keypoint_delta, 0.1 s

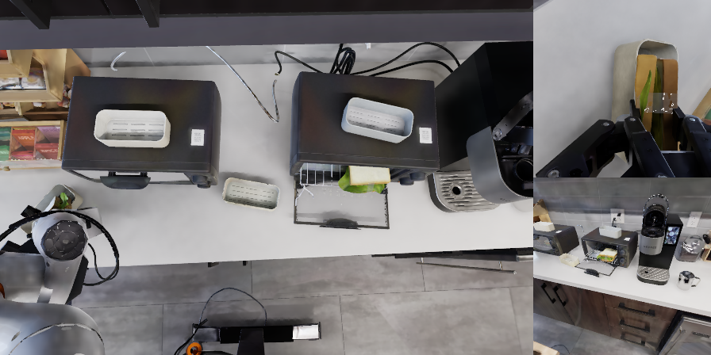R -530 875 71, -58 80 16, -67 -57 47, 30. Camera 963, 3 98 21, 100 -3 0

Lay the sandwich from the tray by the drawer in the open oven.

R515450490480483512520518484
